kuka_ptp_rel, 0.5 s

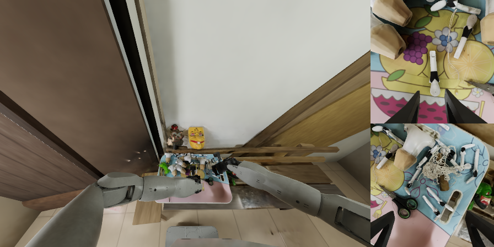R joints -27 -51 66 98 -77 -44 -29, 494 -190 144, 32 15 -94, 42 -91 0, 89. L joints 45 26 -104 -87 107 -7 -59, 443 6 55, 47 3 -88, 6 -100 0, 32. Torso joints -86. Base. Camera 156 60 947, 72 0 -70, 0 -100 0

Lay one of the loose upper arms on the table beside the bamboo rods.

R: PTP_REL {A1 -2.34, A2 -0.15, A3 4.44, A4 -0.06, A5 -2.01, A6 1.75, A7 -0.04}
L: PTP_REL {A1 -4.93, A2 -2.23, A3 7.75, A4 7.26, A5 -3.07, A6 2.63, A7 1.44}
L: GRIP(32.1)
